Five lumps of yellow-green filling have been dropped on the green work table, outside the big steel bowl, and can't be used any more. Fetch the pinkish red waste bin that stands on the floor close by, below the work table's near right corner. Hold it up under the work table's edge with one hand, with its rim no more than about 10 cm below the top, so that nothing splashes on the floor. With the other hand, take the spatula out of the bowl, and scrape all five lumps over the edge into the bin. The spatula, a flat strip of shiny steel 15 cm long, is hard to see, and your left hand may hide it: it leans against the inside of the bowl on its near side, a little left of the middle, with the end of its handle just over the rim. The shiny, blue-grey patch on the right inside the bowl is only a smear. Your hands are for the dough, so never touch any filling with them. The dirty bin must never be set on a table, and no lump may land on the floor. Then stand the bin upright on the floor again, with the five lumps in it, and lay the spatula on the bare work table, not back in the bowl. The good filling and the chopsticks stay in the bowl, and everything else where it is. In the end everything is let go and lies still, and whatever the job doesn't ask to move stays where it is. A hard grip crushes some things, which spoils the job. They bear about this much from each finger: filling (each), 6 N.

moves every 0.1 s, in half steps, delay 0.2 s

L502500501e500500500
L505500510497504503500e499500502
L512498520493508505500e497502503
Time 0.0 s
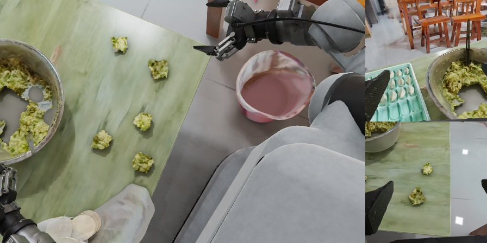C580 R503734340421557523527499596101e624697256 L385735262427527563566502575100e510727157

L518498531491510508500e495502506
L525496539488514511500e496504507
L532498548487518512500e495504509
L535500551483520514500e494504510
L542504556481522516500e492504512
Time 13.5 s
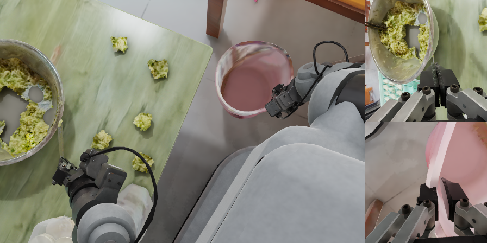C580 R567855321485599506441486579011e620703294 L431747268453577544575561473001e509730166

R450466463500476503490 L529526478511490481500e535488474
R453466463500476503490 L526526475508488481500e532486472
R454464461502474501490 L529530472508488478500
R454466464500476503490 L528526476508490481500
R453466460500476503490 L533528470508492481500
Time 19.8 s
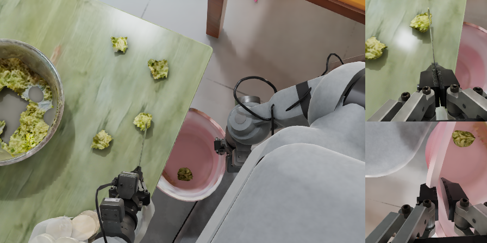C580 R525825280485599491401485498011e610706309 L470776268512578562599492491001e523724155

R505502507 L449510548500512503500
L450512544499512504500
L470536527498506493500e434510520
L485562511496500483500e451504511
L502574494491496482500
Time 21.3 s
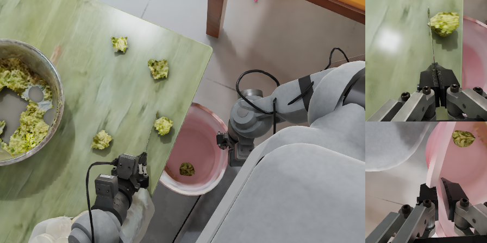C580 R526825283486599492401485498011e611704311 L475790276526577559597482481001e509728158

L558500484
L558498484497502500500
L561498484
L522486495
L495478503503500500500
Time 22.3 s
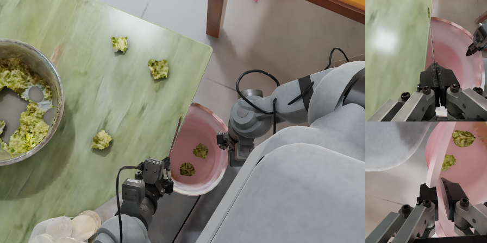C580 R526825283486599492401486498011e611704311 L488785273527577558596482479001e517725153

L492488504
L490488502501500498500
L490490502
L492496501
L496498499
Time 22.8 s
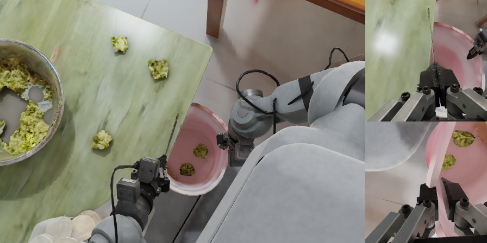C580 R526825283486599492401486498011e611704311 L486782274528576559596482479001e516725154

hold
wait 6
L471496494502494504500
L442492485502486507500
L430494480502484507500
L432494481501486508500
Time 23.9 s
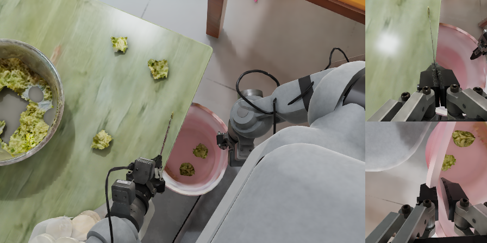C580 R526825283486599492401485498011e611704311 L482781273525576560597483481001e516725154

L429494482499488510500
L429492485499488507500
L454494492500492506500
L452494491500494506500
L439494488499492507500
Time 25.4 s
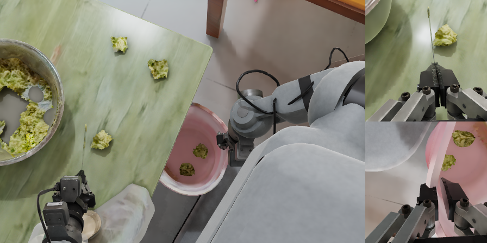C580 R526825283486599492401485498011e611704311 L435777264497579561600501503001e505728158

L517564499501494480500e512508523
L535552499500494484500
L560526504498500490500
L571510503498506496500
L557500507500506497500
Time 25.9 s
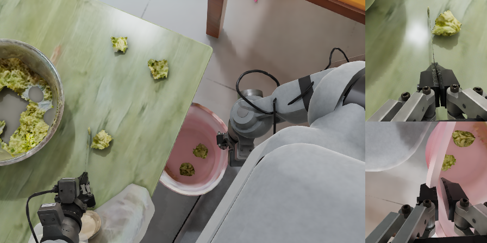C580 R526825283486599492401485498011e611704311 L438788264505579561599489507001e506729161

L558500502500506497500
L567498502500506497500
L558500502500506497500
L558500502498506499500e518490481
L567500502497508497500
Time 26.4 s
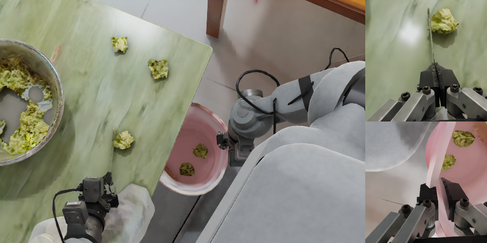C580 R526825283486599492401485498011e611704311 L453789264510579560599486502001e513727158

L560500501498508496500
L557500498500506497500
L569500496497508497500
L559500498497506497500
L557498498500506497500
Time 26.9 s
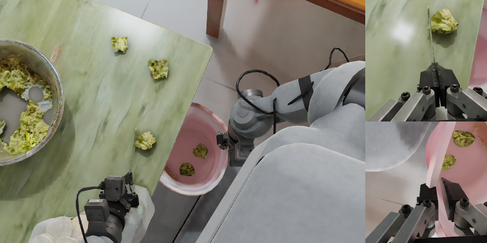C580 R526825283486599492401485498011e611704311 L467788264515580558599484497001e518725154

L566500493500508497500
L558500497498506499500
L556500495498506499500
L559498495500508497500
L556500495498508496500
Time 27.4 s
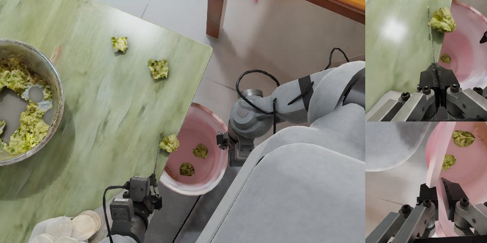C580 R526825283486599492401485498011e611704311 L482788262519580556598482492001e524722150

L506470505501504498500e502502504
L466438516507502498500e478514513
L459452518507498501500
L479486506
hold
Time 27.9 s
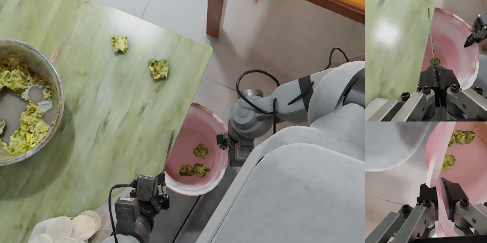C580 R526825283486599492401485498011e611704311 L484781263524579557597479488001e524721150

hold
R507500516 L492502528505504510500
R514500536 L481504557510510516500
R521502549 L482502571511512518500
R521502552 L476500569508512512500
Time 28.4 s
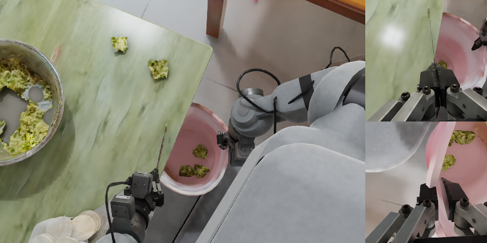C580 R526825284485598491401485498011e611703311 L481780267521578559598485486001e522723152

R522502548 L477498570505514507500
R521502549 L469496571504516508500
R521502549 L470494569503518505500
R521502549 L469494568502518504500e408520550
R523502551 L467494567500518503500e402512551
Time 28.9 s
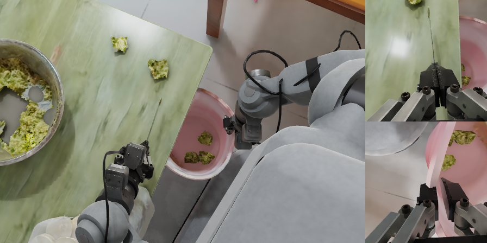C580 R531825295485598491401485498011e613698316 L475780284521576561596495473001e509729164

R523502551 L468496565500518503500
R523502551 L467496567502516504500
R521502549 L471496568502516504500e415496554
R514502533 L473496569503516505500e413490550
R508502515 L467502567504516508500
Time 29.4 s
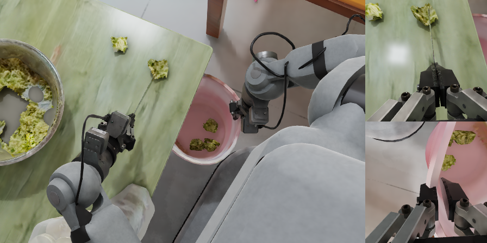C580 R535825306485598491401485497011e614693320 L467777301529576559591498459001e489732178

R505502504 L471502565505516507500
R503500505 L474508567506514505500
R503500505 L476516566506514505500e433476551
R503500505 L478520557503512505500e431472541
R503500505 L480546527498506506500
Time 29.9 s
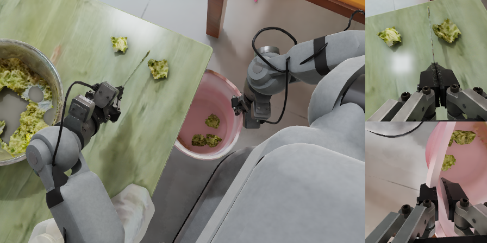C580 R536825308485599491401485498011e615692321 L460777318533574559584505447001e474729192

R502500504 L494566510
L515570494
L523562485e493500481
L545536472497500497500e495502462
L556516456
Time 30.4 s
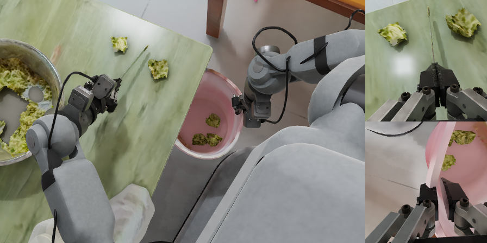C580 R536825309486599491401485498011e615692321 L458788324533574559583507444001e467727196

L550498472498502499500
L553500472497502495500
L557498464494500495500
L551500467495500496500e503500466
L553498469497504497500e496498468
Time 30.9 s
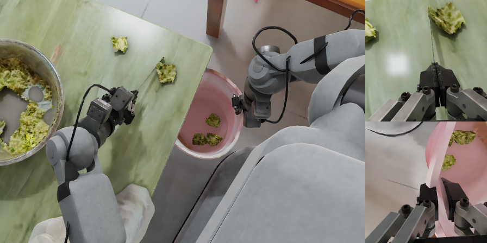C580 R537825309486599491401485498011e615692322 L470791315535575555583502444001e469728187

L556500461495506496500
L546498474497506495500
L547500469495508496500
L554498462493510496500
L542500472495508496500
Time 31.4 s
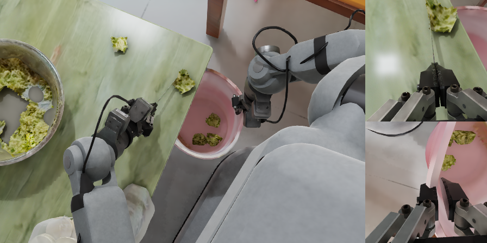C580 R537825309486599491401485498011e615692322 L481791308540576552581497442001e471728180

L536500476497508497500
L541500467495512496500
L537502471495510496500
L506490492
L490480502501502498500
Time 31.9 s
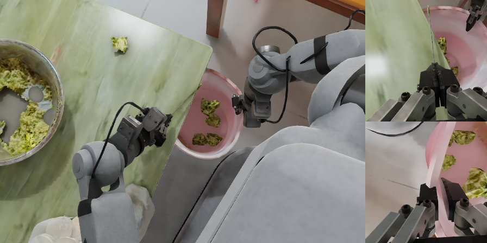C580 R537825309486599491401485498011e615692322 L491790300546576545576492436001e471728177

L484476507
L482480506503500500500
L486484507
L489488504
L490490502501500498500
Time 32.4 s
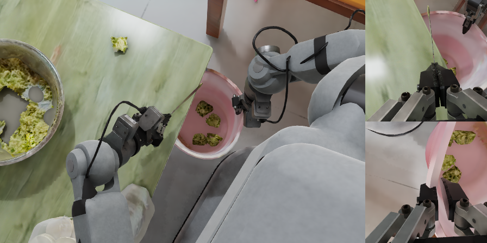C580 R537825309486599491401485498011e615692322 L489786300548575545575491434001e469727177

L492490504
L489492504
L489490504
L493494502
hold
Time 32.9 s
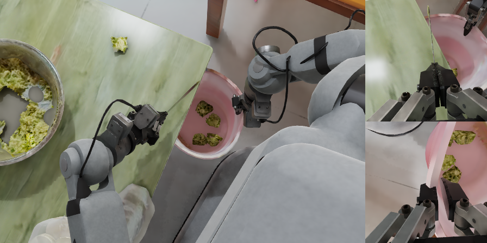C580 R537825309486599491401485498011e615692322 L487783301549575545575491434001e467727178

hold
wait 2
L474496515503492505500
L447492531507486511500
L443490533508484512500
L445488537507484514500
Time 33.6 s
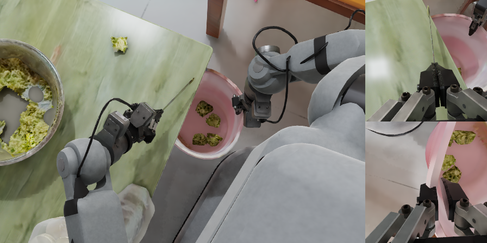C580 R537825309486599491401485498011e615692322 L483782303545575548577494437001e467726178

L445486540508484515500
L449484538507486514500
L448486537504486514500
L444484544504484517500
L448486540506484515500e512506526
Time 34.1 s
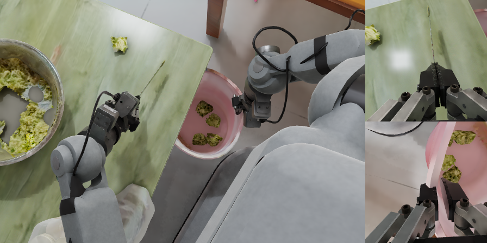C580 R537825309486599491401485498011e615692322 L468780312528577557585508448001e468727180

L448488540507486514500e515506526
L444492542504484514500
L453496536504486511500
L451494540507488514500
L442500540508486515500
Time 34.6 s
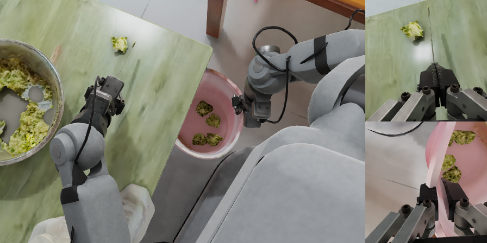C580 R537825309486599491401485498011e615692322 L453776323508577564590522462001e470728187

L455498535508488512500
L459516533504488511500
L455530538504488511500
L475550523498492506500
L490564505492496501500
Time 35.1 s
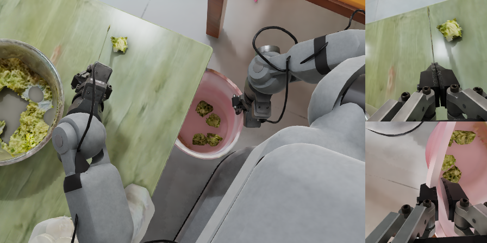C580 R537825309486599491401485498011e615692322 L441778333491572568590535474001e472729193

L520554498491500498500
L541538495494502498500e504502498
L557520491498512490500e489498485
L562512482497522485500
L552504479497524485500
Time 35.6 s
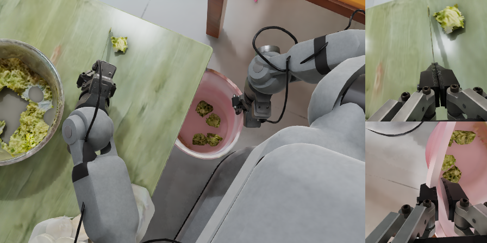C580 R537825309486599491401485498011e615692322 L445789333493576565591532473001e473729196

L555500481497524485500
L555502476494522485500
L556504474494520485500
L557504470494518485500
L558506465493516484500e476490485
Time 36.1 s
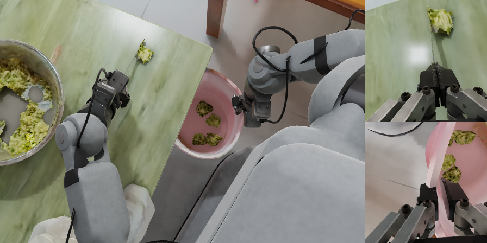C580 R537825309486599491401485498011e615692322 L460790327518577561587517454001e468727193

L558504463493516484500e476490485
L556504458492516485500
L559504458492514485500
L557504457492514485500
L537504471495508490500
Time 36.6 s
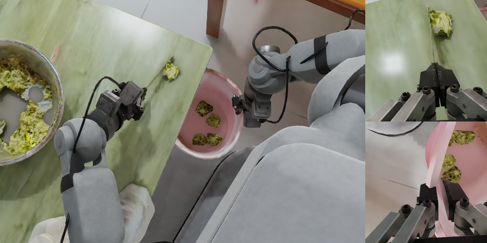C580 R537825309486599491401485498011e615692322 L476790316540576551580499440001e464726189

L536506470494506492500
L552504457490508487500
L538504467495506490500
L536506467494506492500e492496485
L542504462492508488500e490496487
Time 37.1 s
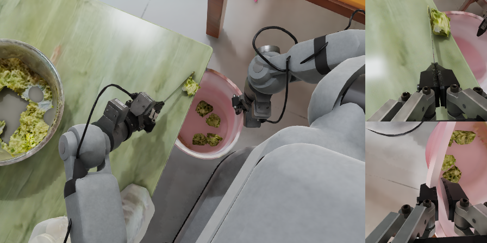C580 R537825309486599491401485498011e615692322 L485791308550575544576488436001e464726187

L537504466492508491500
L492472494500502494500
L461442512505500494500
L460456516
L482486509
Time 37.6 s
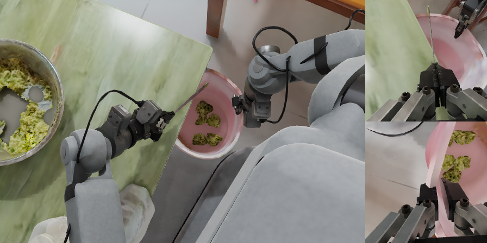C580 R537825309486599491401485498011e615692322 L490788302558572539571479433001e462725184

hold
hold
R521514515500504500490 L490504505503504500500
R545528530500510500490 L477506509506504502500
R561534539501514496490 L470508511505502504500
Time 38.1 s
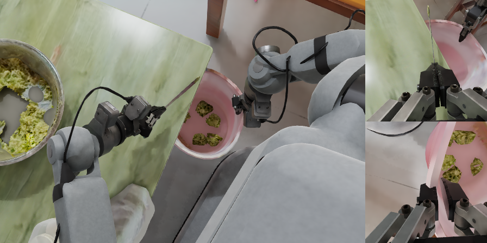C580 R537826309485598491401485498011e615691321 L486784304558571541571480433001e460724185

R565534537500514494490 L468506513506502502500
R558534536498514499490 L467506514507504504500e473484511
R559534539501514498490 L468506513507502504500e469482508
R564534539501514496490 L465510510505504504500
R562534535500514497490 L468510510506504502500
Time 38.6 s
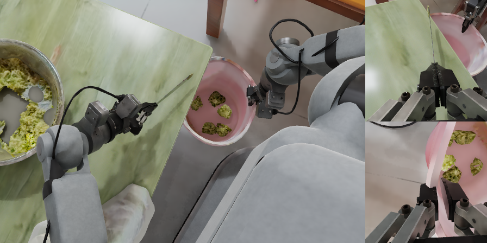C580 R550834319484598493402485511011e618689320 L479785308558569543569487429001e456721188

R558534534501514498490 L468506513506502502500
R559536532500516497490 L471508512506502502500
R561540530498518499490 L469506515507502504500
R558540531500516497490 L471504512506502502500e480486512
R558544528500518497490 L473506511504502501500e477484512
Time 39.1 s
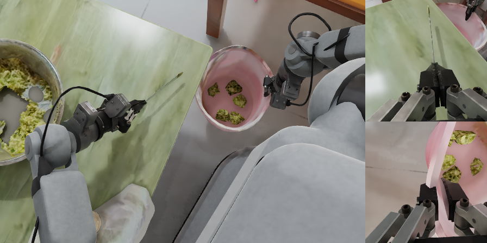C580 R561841326483598495404485522011e619690318 L473787309558568545566492426001e452719190

R552550526500520500490 L472514508505502504500
R549548526501520498490 L475514508
R550554519500522497490 L484512507502502501500
R544560513501526498490 L486514507504502501500
R540558508501524498490 L489514504
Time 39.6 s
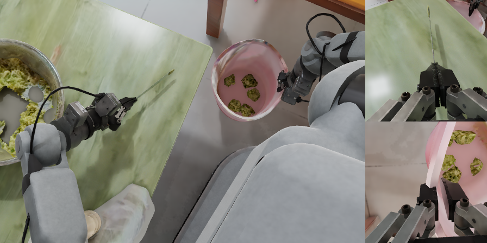C580 R573853332483599497408485537011e617696312 L467789312558567547565496424001e449717193

R540558508500522497490 L493514502e490492505
R536556507500522497490 L496512505e488492505
R530548505498520499490 L496512499
R526534501498514499490 L496510499
R519528503501506498490 L496508502
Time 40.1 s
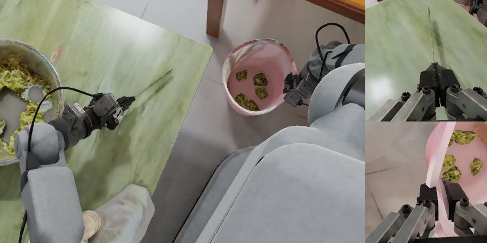C580 R581868333483599501418485556011e610708306 L466792312559566547565497424001e448716195

R510528501 L497510503
R507526495 L499510504
R508518496 L499506502
R510514501 L499506502
R508514499 L499506502e489492501
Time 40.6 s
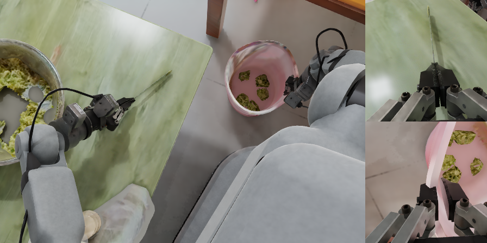C580 R582874334483598502420485558011e604714304 L465794312559566547565497424001e448716196

R505514497 L499508502e487490502
R507514495 L496510499
R507514498 L496508499
R507512498 L497506500
R507506498 L497506500
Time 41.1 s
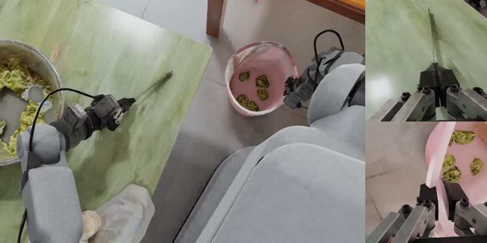C580 R583877334483599502420485558011e599717304 L466795312559566547565497424001e447715196

R507502495 L497504500
R507500495 L497504500
R507500495 L497504500
R508502496 L497504500
R508502496
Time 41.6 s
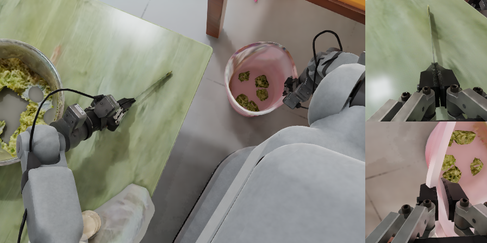C580 R582878334483598502420485558011e598718304 L466795312559566547565497424001e447715196

R504500498
hold
hold
hold
hold
